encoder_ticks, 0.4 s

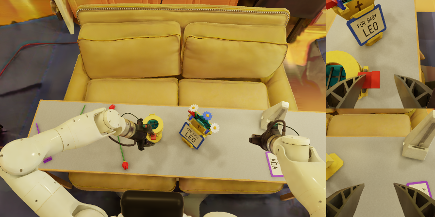R joints -67 37 56 -117 123 40 -6, 386 -434 469, 50 -1 -87, -2 -100 0, 44. L joints -34 -42 52 -108 -75 15 -32, 400 41 382, 6 -58 -81, -99 -11 0, 44. Camera 12 -34 1450, 46 2 -89, 4 -100 -1
1284,2465,2680,714,3446,2505,1978,44,1662,1565,2636,820,1192,2216,1681,44

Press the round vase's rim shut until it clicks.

1284,2465,2680,714,3446,2505,1978,44,1675,1558,2638,819,1195,2213,1695,44
